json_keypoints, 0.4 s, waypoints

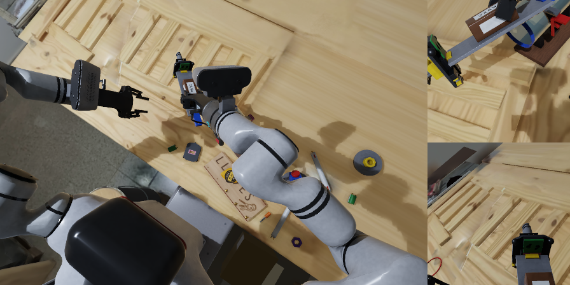R 368 119 246, 26 72 -65, 69 -60 -40, 30. L 281 259 184, 41 -39 -83, -89 -38 -26, 33. Camera 228 -95 763, 11 19 -97, 54 -84 -10
{"right": {"points": [336.8, 32.6, 323.1, 350.3, 134.0, 255.6, 384.7, 104.1, 235.8]}, "left": {"points": [231.8, 305.2, 283.3, 257.6, 248.5, 177.4, 304.4, 268.6, 191.2]}}

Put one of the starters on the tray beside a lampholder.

{"right": {"points": [336.9, 32.6, 323.0, 360.6, 125.0, 249.6, 374.4, 113.0, 241.7]}, "left": {"points": [251.2, 278.8, 267.9, 268.7, 241.6, 152.3, 316.0, 238.5, 171.8]}}
